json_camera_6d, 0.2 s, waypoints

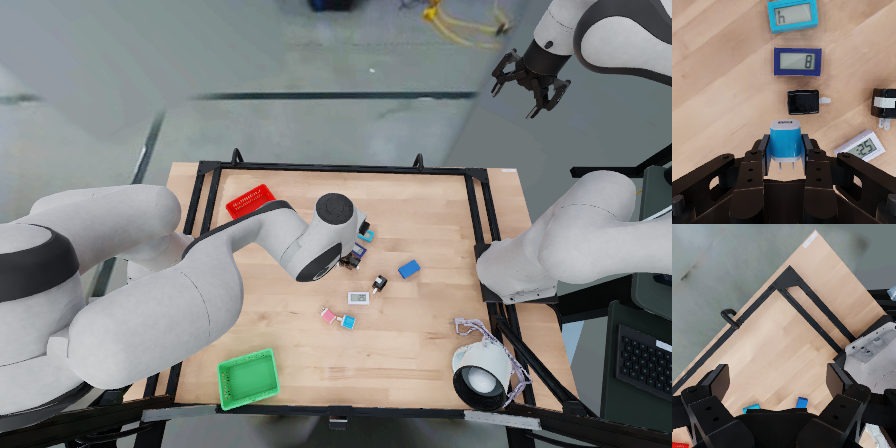R 405 -275 717, -2 41 91, 70 66 -28, 85. L 3 97 867, 1 38 92, 83 51 -22, 27. Camera 930, 2 -41 -91
{"right": {"position": [0.405, -0.275, 0.717], "rotation": [0.716, -0.632, 0.296, 0.698, 0.657, -0.285], "gripper": 0.085}, "left": {"position": [0.003, 0.097, 0.867], "rotation": [0.552, -0.773, 0.313, 0.834, 0.506, -0.221], "gripper": 0.027}}

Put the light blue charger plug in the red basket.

{"right": {"position": [0.405, -0.275, 0.717], "rotation": [0.716, -0.632, 0.296, 0.698, 0.657, -0.285], "gripper": 0.085}, "left": {"position": [-0.055, 0.074, 0.864], "rotation": [0.587, -0.717, 0.377, 0.809, 0.541, -0.230], "gripper": 0.000}}
